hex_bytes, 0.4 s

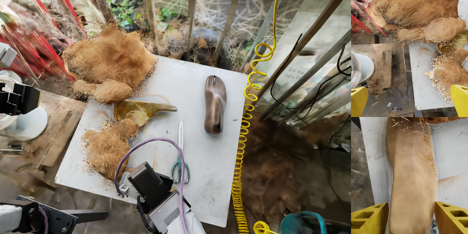R -75 702 55, -29 92 25, 33 -15 93, 51. L -366 454 251, 16 87 46, 95 0 -31, 94. Camera 762, 0 93 38, 100 0 0

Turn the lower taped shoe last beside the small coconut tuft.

6D47EF6437817CC938E53800800800800800800000
